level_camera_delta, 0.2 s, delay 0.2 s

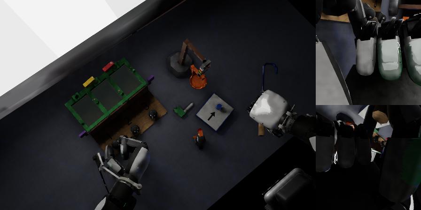R 321 1128 214, -16 97 -19, 67 -3 -74, 20, tips 30 95 69, 32 49 73, 19 75 5, 35 73 -7, 50 72 -24. L -125 1179 149, -36 82 44, 77 0 63, 29, tips 39 -105 66, 38 -51 69, 19 -76 8, 34 -74 -5, 46 -74 -24. Camera 1218, 0 97 22, 100 0 0

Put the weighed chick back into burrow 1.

R500500500500500500480t500500500 L500510502501500500471t500500500i500500500
